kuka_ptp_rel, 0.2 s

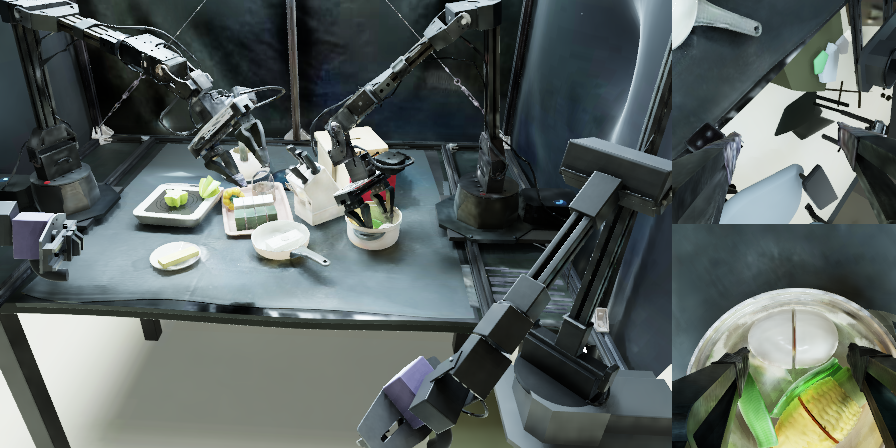R joints 4 8 35 20 73 -153, -83 -240 36, -29 -44 -85, -84 54 1, 59. L joints -22 4 10 1 32 -92, -200 -14 208, -25 -64 -72, -26 -67 69, 59. Camera -1017 -215 598, 86 6 -51, 7 -100 0

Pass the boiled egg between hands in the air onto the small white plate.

R: PTP_REL {A1 0.01, A2 0.31, A3 0.01, A4 0.04, A5 -0.31, A6 -0.10}
R: GRIP(59.4)
L: GRIP(59.4)
